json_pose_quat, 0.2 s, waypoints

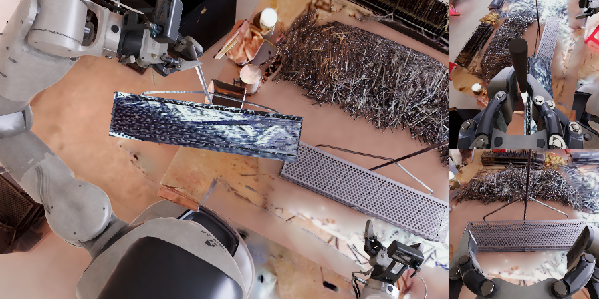R 456 -340 373, 94 26 -23, 27 -96 -1, 126. L 381 246 686, 54 -73 -42, -83 -53 -16, 11. Camera 175 5 1265, 17 15 -97, 65 -76 0
{"right": {"position": [0.456, -0.340, 0.373], "rotation": [0.088, -0.778, -0.104, -0.614], "gripper": 0.126}, "left": {"position": [0.381, 0.246, 0.686], "rotation": [0.198, 0.719, -0.442, 0.499], "gripper": 0.011}}

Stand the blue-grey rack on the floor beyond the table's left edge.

{"left": {"position": [0.379, 0.274, 0.687], "rotation": [0.186, 0.731, -0.418, 0.507], "gripper": 0.000}}
